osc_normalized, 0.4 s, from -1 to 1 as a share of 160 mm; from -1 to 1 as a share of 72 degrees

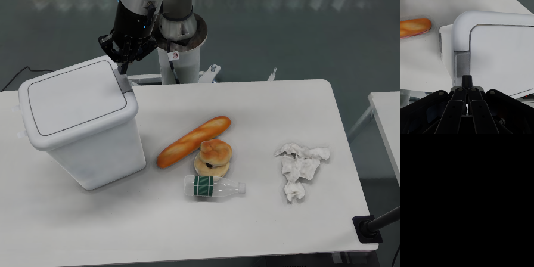R 505 135 378, 29 -25 -93, 71 -59 38, 0. Camera 880 498 965, -44 -20 -88, -43 91 1

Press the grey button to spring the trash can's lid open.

[0.025, -0.018, -0.155, 0.000, 0.000, 0.000, 1.00]
